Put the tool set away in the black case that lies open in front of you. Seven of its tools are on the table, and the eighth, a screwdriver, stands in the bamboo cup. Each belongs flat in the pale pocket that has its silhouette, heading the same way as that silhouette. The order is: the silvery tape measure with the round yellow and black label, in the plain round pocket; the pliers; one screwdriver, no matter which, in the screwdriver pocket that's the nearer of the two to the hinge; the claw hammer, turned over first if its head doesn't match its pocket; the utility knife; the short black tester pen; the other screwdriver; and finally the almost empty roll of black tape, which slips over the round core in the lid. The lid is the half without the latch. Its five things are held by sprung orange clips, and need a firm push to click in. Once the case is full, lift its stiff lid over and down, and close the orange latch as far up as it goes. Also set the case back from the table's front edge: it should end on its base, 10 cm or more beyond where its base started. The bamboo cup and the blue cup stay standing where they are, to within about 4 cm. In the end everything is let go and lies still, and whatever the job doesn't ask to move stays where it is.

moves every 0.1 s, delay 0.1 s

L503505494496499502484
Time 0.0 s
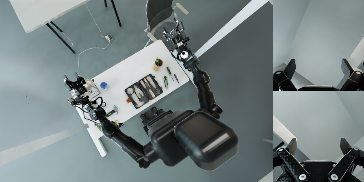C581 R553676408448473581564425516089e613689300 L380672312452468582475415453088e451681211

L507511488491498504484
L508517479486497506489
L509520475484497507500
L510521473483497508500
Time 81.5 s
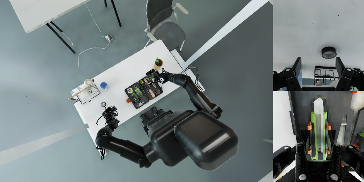C581 R537787320494600508415500447043e577677298 L424773248467586539576500564069e448655210

R518473507502502501493
R528479511502503501495
R533486511502503502500
R534490511503503502500
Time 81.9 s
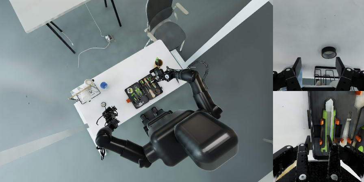C581 R547779324492599511414499449036e585667303 L424773248467586539576500564069e448655210

R533491510503503502500
R534492510503503502500
R536493511503503502500
R524495507501503501500
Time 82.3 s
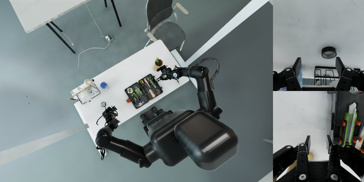C581 R560776328490598516412499452036e597661306 L424773248467586539576500564069e448655210

R524497507501503501500
R529498508502502502500
R537498511503503502500
R524499506502503501500
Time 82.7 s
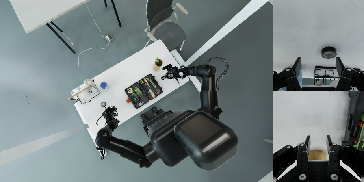C581 R572775332488597519411498455036e605659306 L424773248467586539576500564069e448655210

R524501505501503501500
R529503508502502502500
R538504510503504502500
R525503505501503501500
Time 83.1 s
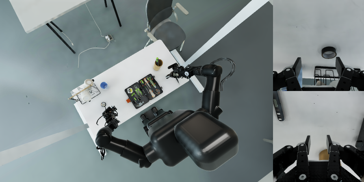C581 R583776335487596523409498458036e613658305 L424773248467586539576500564069e448655210

R525504505501503501500
R526504508502502502500
R530504508502503501500
R522503506502502501500
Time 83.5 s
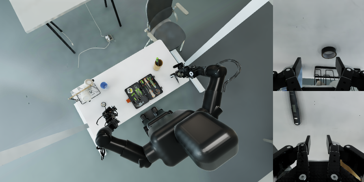C581 R593777338485596525408497460036e619658304 L424773248467586539576500564069e448655210

R513502503
R511502502501501501500
R511501503
R513502503501502500500
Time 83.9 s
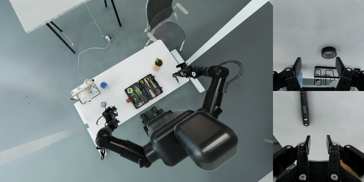C581 R598778339484595527408496461036e622659303 L424773248467586539576500564069e448655210

R509501503
R507501501
R508501501500501501500
R508502501
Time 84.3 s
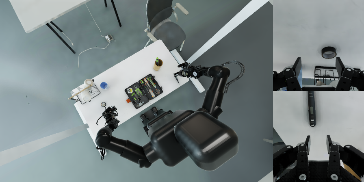C581 R601778340484595528407495463036e624659303 L424773248467586539576500564069e448655210

R508502502
R504501501
R502500500
hold
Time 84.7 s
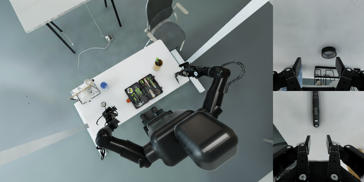C581 R603779341484595528407495463036e625660303 L424773248467586539576500564069e448655210

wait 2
R504506493
R507512488501500500500
R508518486
R506519489
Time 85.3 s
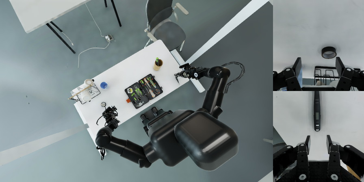C581 R605782338484594529407496463036e625662303 L424773248467586539576500564069e448655210

R502516493
R500513496
R499511498
R498510499
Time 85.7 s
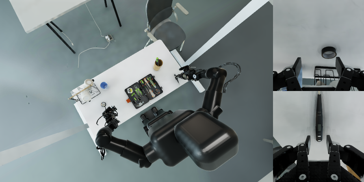C581 R606788336484594529407496463036e624666303 L424773248467586539576500564069e448655210

R498508499
R498507499
R498507499
R498507500
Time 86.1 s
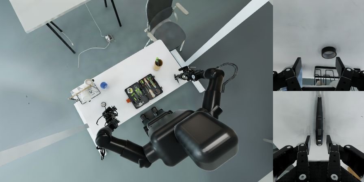C581 R606791336485594529407496463036e623669303 L424773248467586539576500564069e448655210

R498506500
R499503499
R498501499
R498501499500500501464
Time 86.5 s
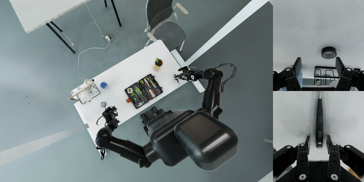C581 R606792337485594529407496463036e622670303 L424773248467586539576500564069e448655210

R498501499500500501464
R499500500500500500477
R499500500500500500485
R499500500500500500485
